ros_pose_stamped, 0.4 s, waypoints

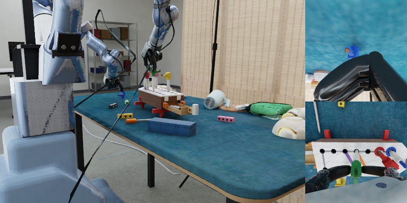R 410 21 187, 1 -1 -100, 13 99 -1, 15, tips -5 98 111, -22 109 141, -25 79 89, -39 79 74, -58 82 68. L 459 447 46, 66 -12 -74, 12 99 -6, 30, tips 3 95 122, 24 119 144, 24 77 86, 39 75 74, 56 75 66. Camera -234 -966 266, 54 82 -18, 84 -55 0
right_pose: {position: {x: 0.4099, y: 0.0208, z: 0.1870}, orientation: {x: 0.063, y: 0.998, z: -0.005, w: 0.006}}
right_gripper: {position: 0.0152}
right_thumb: {thumb_x: -0.0052, thumb_y: 0.0983, thumb_z: 0.1110}
right_index: {index_x: -0.0220, index_y: 0.1093, index_z: 0.1412}
right_middle: {middle_x: -0.0247, middle_y: 0.0790, middle_z: 0.0886}
right_ring: {ring_x: -0.0390, ring_y: 0.0791, ring_z: 0.0737}
right_little: {little_x: -0.0576, little_y: 0.0822, little_z: 0.0681}
left_pose: {position: {x: 0.4592, y: 0.4474, z: 0.0463}, orientation: {x: 0.046, y: 0.931, z: -0.049, w: 0.358}}
left_gripper: {position: 0.0297}
left_thumb: {thumb_x: 0.0035, thumb_y: 0.0949, thumb_z: 0.1220}
left_index: {index_x: 0.0239, index_y: 0.1192, index_z: 0.1441}
left_middle: {middle_x: 0.0242, middle_y: 0.0774, middle_z: 0.0865}
left_ring: {ring_x: 0.0395, ring_y: 0.0749, ring_z: 0.0743}
left_little: {little_x: 0.0562, little_y: 0.0752, little_z: 0.0658}

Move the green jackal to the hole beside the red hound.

right_pose: {position: {x: 0.4099, y: 0.0205, z: 0.1732}, orientation: {x: 0.064, y: 0.998, z: -0.006, w: 0.006}}
right_gripper: {position: 0.0318}
right_thumb: {thumb_x: -0.0052, thumb_y: 0.0983, thumb_z: 0.1112}
left_pose: {position: {x: 0.4592, y: 0.4475, z: 0.0463}, orientation: {x: 0.046, y: 0.931, z: -0.049, w: 0.358}}
left_gripper: {position: 0.0363}
left_thumb: {thumb_x: 0.0033, thumb_y: 0.0954, thumb_z: 0.1212}
left_index: {index_x: 0.0239, index_y: 0.1184, index_z: 0.1439}
left_middle: {middle_x: 0.0242, middle_y: 0.0774, middle_z: 0.0864}
